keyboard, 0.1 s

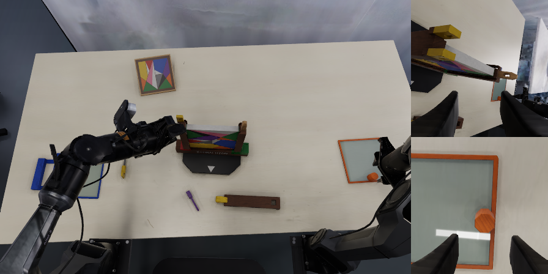R 513 833 219, 12 99 1, 6 0 -100, 43. L -78 628 263, 68 59 43, 58 -79 18, 34. Camera 907, -1 93 37, 100 1 0

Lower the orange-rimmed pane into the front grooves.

R> d1 f6 w1
